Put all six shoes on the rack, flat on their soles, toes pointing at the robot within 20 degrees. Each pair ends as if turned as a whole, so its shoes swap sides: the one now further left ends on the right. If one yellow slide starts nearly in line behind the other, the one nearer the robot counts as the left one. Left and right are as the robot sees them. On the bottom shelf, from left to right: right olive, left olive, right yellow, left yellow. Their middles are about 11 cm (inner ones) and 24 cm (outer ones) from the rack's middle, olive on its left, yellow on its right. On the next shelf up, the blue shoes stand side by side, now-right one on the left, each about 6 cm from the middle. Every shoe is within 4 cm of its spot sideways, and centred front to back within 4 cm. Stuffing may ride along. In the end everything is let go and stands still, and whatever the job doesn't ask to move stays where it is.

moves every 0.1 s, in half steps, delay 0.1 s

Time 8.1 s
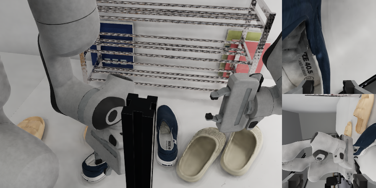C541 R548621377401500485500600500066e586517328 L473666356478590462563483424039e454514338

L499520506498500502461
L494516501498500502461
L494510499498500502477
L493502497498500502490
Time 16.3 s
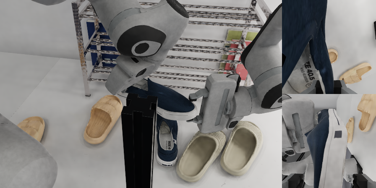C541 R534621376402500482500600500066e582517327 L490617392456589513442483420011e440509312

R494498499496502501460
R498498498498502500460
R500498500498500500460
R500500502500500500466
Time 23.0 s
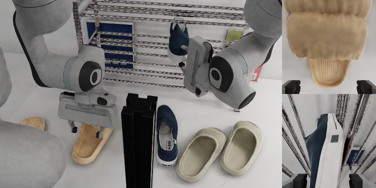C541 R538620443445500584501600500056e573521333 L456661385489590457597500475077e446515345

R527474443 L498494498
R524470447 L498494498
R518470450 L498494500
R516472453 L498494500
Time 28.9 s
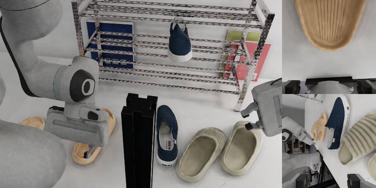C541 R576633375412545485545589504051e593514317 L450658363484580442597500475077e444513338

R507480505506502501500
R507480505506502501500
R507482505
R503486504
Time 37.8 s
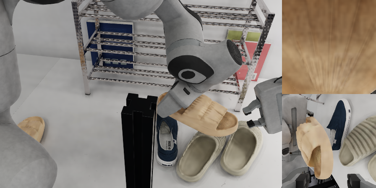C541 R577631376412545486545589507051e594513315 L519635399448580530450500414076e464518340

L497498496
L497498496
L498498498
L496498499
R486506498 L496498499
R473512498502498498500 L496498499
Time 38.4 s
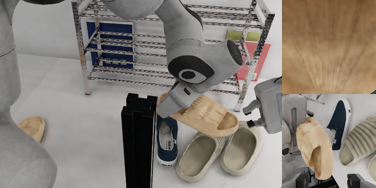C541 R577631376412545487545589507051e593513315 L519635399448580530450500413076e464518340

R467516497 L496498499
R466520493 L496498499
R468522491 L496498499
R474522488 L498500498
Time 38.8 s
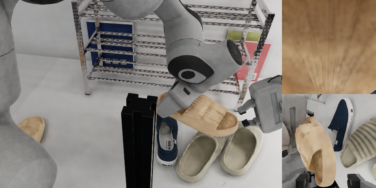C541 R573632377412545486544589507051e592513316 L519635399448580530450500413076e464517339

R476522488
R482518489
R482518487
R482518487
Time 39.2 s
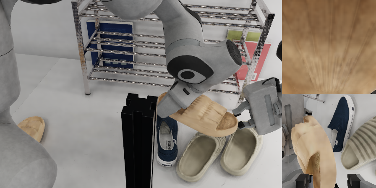C541 R570634376412545485544589506051e592513317 L519635398448580530450500413076e464517339

R482518487
R486514488
R490512489
R494510491
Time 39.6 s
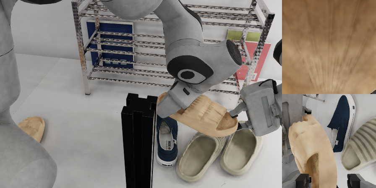C541 R569634376412545485544589506051e591513317 L519635398448580530450500413076e464517339

R494510491
R494510491
R496508490
R497504492502500500460
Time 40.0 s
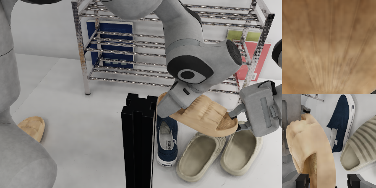C541 R568636375412546485545589507051e591513317 L519635398448580530450500413076e464517339

R501500496500502500460
R502496500500502500464
R504496501500502500478
R504496501500502500478
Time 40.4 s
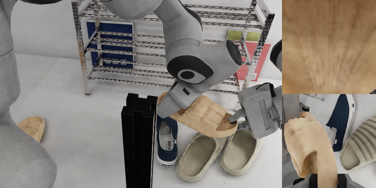C541 R567636375412546485546589507023e591513317 L519635398448580530450500414076e464517339

R504496501500502500478
R504496501
R504496501
R504496499
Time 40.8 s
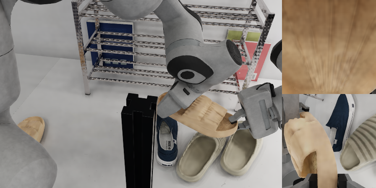C541 R568636375412546486546589507023e591513317 L519635398449580531450501414076e464517339

R504496499
R502496500
R502496500
R502496500
R502496500
R502496500
R502496500
R500496500
hold
L496502501
L496502501
L496502501
L496502501498500502514
L496502501
L496502501
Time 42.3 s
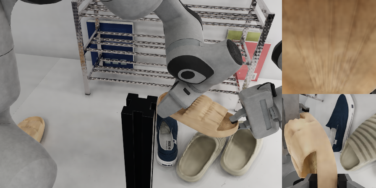C541 R568636375412546486546589507023e591513317 L519635398449580531450501414076e464517339

L496502501
hold
R498502498 L508502499
R497504496 L510502498
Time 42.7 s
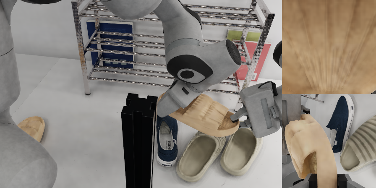C541 R568635375412546487546589507023e591513316 L518634399447579530450499413077e464517339

R497504496 L510502496
R497504496 L510502496
R497504496 L510502496
R498504498 L510502496
R498502498 L508502497
R498502498 L506502497
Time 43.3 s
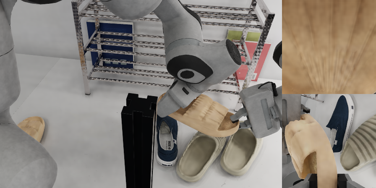C541 R568635375412546487546589507023e591513316 L518635399448580530450500414077e464517339

R498502498 L504500497
R498502498 L504500499
R496502499
R496502501
R496502501
R496502501
R496502501
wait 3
L487476508
L472454517
L450446515494488499489
L429440510488478498489
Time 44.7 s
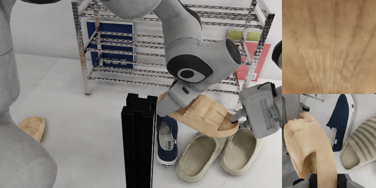C541 R567635374412546486546589507023e591513316 L518633399448581529450498413075e463517338

R491502518500504498490 L413452498482466499492
R481506532501508496490 L397464491476456500493
R469512546501512494490 L387478491474450500493
R461518557501514492490 L385486491472448501490
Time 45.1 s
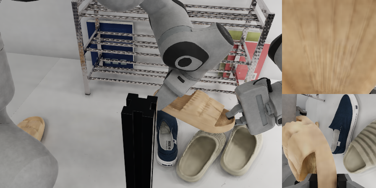C541 R564633378412545486545589505022e590513317 L511630396448585511462489408074e459515336

R458524564500516490490 L387490489471446499490
R459526568500516490490 L390492486471444497504
R461532569500518490490 L396490483471444495500
R463536571500518490490 L399486480471444495490
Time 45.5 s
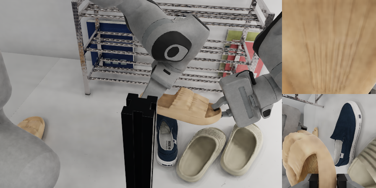C541 R555634388413548491548588502023e586515321 L500632394451586486483474405074e456514336

R470542574500520490490 L401484478472444492490
R476550577498522490490 L403482478472446492504
R485558580496524490490 L403478476474446490500
R494566582497528492490 L402476474474446490500
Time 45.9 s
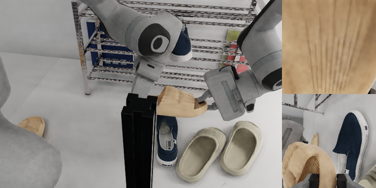C541 R546636397412547496547588501022e582517327 L491634392463585462503460408074e453514338

R503568589497532492490 L398474473474446488490
R512568595497538494490 L395474469474448488490
R526562605499546496490 L389474466471450487504
R538558615502552498490 L384474461469454485500
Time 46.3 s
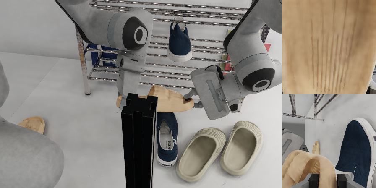C541 R537641406410543503543590494022e578522335 L483634392483582446522450416072e449513339

R557552620504560497490 L379474457467458483500
R573550624508566497490 L374474452462460482500
R582538616508570499490 L383476453464458478507
R563524597509564503490 L407480467469458473500
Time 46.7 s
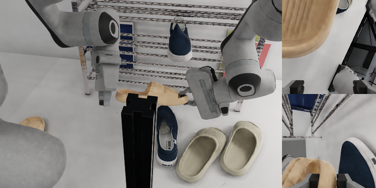C541 R540649420414542528538591483022e576526341 L468633391503574432534436432068e445513340

R500500500500500500490 L500500500500500500500
R500500500500500500490 L500500500500500500500
R502492500 L517500495501506504500
R518490513500508502490 L505498491
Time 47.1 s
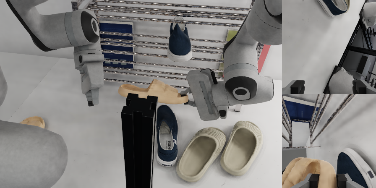C541 R538651421414541531537591482022e575528344 L465633391510572432535433434065e443513340

R525490516500510500490 L493498493
R527490516500510500490 L491498493
R527490516500510500490 L491498493
R527490516500510500490 L498490502503506506514
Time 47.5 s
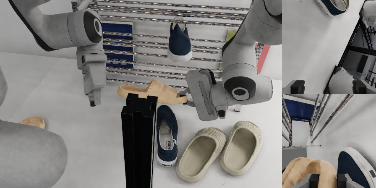C541 R538651422414541531537591482022e576528344 L466633391510572432535433434065e443513340

R523490514500510500490 L504484512510514509514
R516490511500508500490 L512476522520524513506
R505490507 L521468529529532517500
R496492503 L528460532536536518500
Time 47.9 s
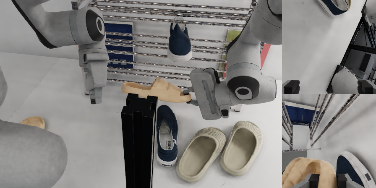C541 R542651424416541534536591481022e577528344 L467632394503577436532439428077e444513339

R494492499 L529454530537538516500
R495494497 L525452530539538514500
R499496496 L521454531539536514500
R506482485511502494490 L519456531538536512500
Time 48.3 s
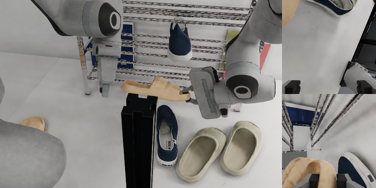C541 R541650424416541535536591481022e577527343 L473627401488587452521455413077e445512334

R511466472522504488490 L519458529538536512500
R515446455535504482490 L521458529538536510500
R514434441541504481490 L520460525538534508500
R511442443534502484490 L511468514527526506500
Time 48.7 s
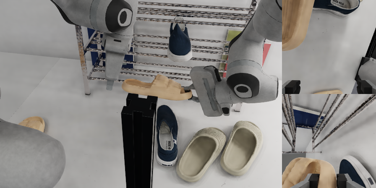C541 R543645423420541543542590491022e578524338 L477622407478593472506472404077e445511329

R509446444532502486490 L506472509525522506500
R508456452531502489490 L501478504521520505500
R507464456529502489490 L498482502521518505500
R506470463525502490490 L498484498519518505500
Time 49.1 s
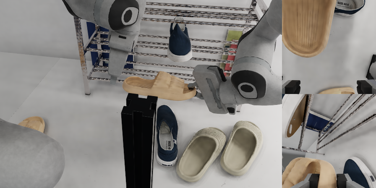C541 R545637417423539551546589502022e580518328 L480619411475596483497482402077e445510326

R503478469519500493490 L495486493515514504500
R502480473517500493490 L492488487511510504500
R502484477517498493490 L487492486507508503500
R500484478517498493490 L485492484505506503500
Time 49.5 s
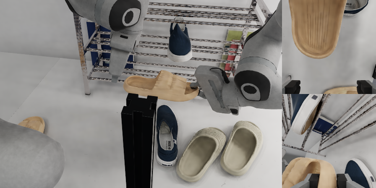C541 R546634414425537555549587508022e581516323 L481618412475596488494486401077e445510325

R500484478515500495490 L486494486505506503500
R502482477515500495490 L486494486505506503500
R501484480513500496490 L487494486505504503500
R499488482512498496490 L492494489
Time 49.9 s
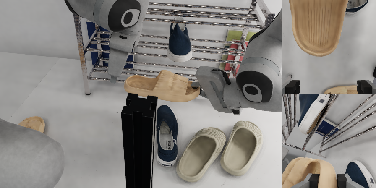C541 R546632413426535558550586512022e582515321 L480618411474596490493488401077e444510324

R498492486510498498490 L497496492
R498496488508498499490
R496498490506498499490
R496498490506498499490 L503504504
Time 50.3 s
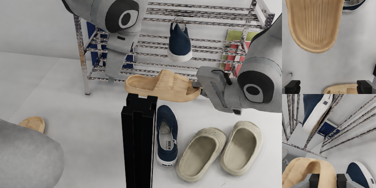C541 R546631412426535558551585514022e582514319 L479617410473596492492489401077e443510321

R497496492 L501504504
R499496494 L501504504
R499496496 L501504504
L501504504
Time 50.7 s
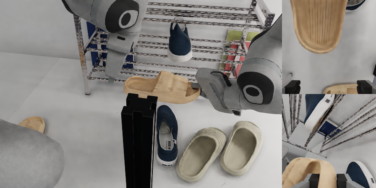C541 R546631411426534558551584516022e582514319 L479617410473596492492489401077e443510321

L501504504
L501504504
L501504504
L501504504
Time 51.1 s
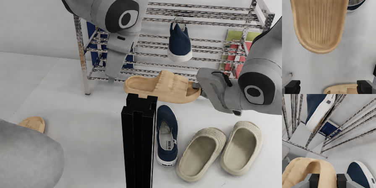C541 R546631411426533558551585516022e582514319 L479617410473596491492489401077e443510321

L501504504
L503502504
L501500506
L501498504
L501496504
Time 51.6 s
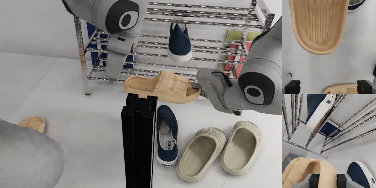C541 R546631411426533558551585516022e582514319 L480617410473596491492489401077e444510322

L501496504
L510508512502502500500
L517522519502504500500
L524544522504504497500
L528562522502504498500
L528570511
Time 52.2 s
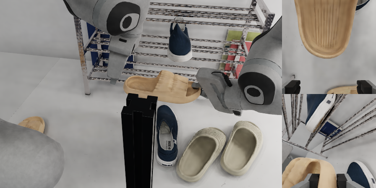C541 R546631411426533558551585516022e582514319 L482621413474596494489491401077e445510326

L525568504
L522554498
L526532496
L531514493
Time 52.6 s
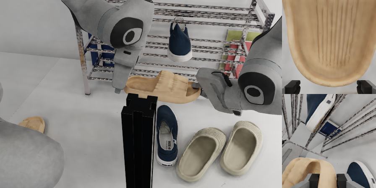C541 R546631411426533558551585516022e582514319 L484631413474596493489490401077e448512332

L533502492
L531498493
L525498494
L523498494
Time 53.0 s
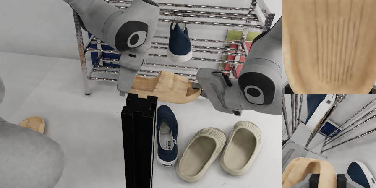C541 R546631411426533558551585516022e582514319 L488631413474596494489491401077e449512334

L523500494
L525500494
L525500494
L523500492
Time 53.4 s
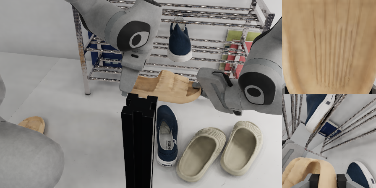C541 R546631411426533559551585516022e582514319 L490631413474596494488491401077e449512334

L519498495
L515498495
L513498496
L512498496
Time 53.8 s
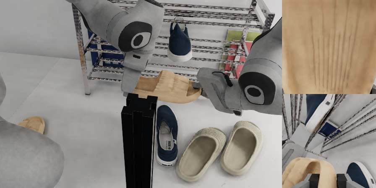C541 R546631411426533559551585516022e582514319 L490632412474596494488491401077e450512335

L512498496
L510498496
L506498497
L504498499500500500460
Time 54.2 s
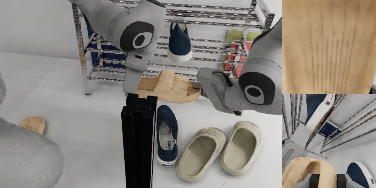C541 R546631411426533559551585516022e582514319 L492631412474596494489491401077e450512335

L500500500500500500460
L500500500500500500460
L500500500500500500460
L500500500500500500460
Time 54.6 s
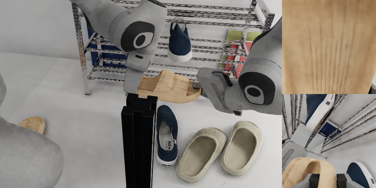C541 R546631411426533559551585516022e582514319 L492631412474596494489491401076e450512335

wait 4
R498500500500498500516
R498500500500498500516
R498500500500498500516
R507502503
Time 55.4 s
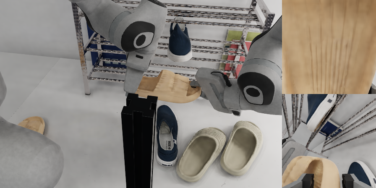C541 R544630410425533558550585517039e582514319 L492631412474596494489491401076e450513335

R515502506
R515502506
R515502506
R515502506
R529494493
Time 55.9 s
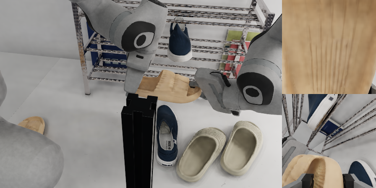C541 R545631410425533558550585517038e582514319 L492632412474596494489491401076e450513335

R541486481
R555476462496498499514
R562466445492494501514
R558460434485482505508
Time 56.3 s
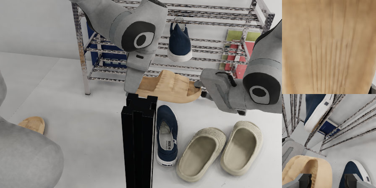C541 R551631409425536555552584517053e584513317 L492632412474596494489491401076e450513335

R551454429479472508500
R538456425473466509500 L497502492502510500490
R526462425471464507500 L497506484504522499490
R513470419470462505500 L500510474506536501490
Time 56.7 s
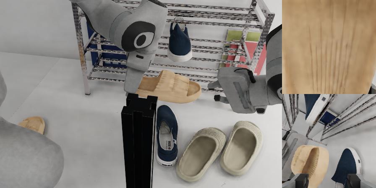C541 R559628400416542535549586514051e588512312 L493632412474596495487491401076e450513335

R502474416470462505500 L498514464508546501490
R495478420472464505500 L505508457510548498490
R492478430476468502500 L509500456510544496490
R490478441480474501500 L509490460510538496490
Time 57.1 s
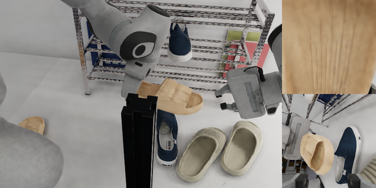C541 R560628389411546509546588510051e590511310 L495635408474597502467493406076e450512334

R491478461488484502500 L501486471508526499490
R493476469490488504500 L502484477508520499490
R493476473492490503500 L505484481506516497490
R495476472492490503500 L507484483506516497490
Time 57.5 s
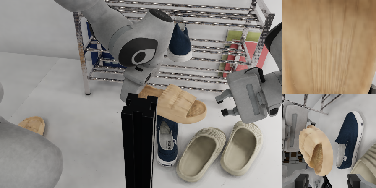C541 R559628384412547497546588508051e590511310 L497635405476597506458496409076e450512331

R496476474492490503500 L507486483506514497490
R496476474492490501500 L507486483504512497490
R496478476494490501500 L507486483504512497490
R494478479494492503500 L507486483504512497490
